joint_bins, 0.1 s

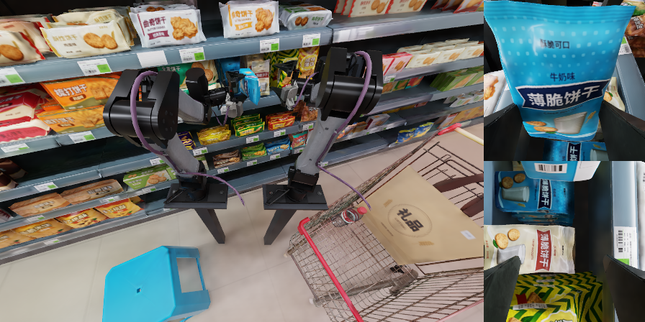R joints -15 93 47 42 -85 -93, 403 -115 137, 34 94 -1, 1 0 100, 87. L joints -6 77 29 55 66 78, 328 5 140, 31 -95 5, -8 -8 -99, 74. Camera -259 8 441, 61 2 -79, 1 -100 -1

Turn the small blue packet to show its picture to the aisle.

124 129 128 129 129 128 255 124 121 124 126 117 122 199
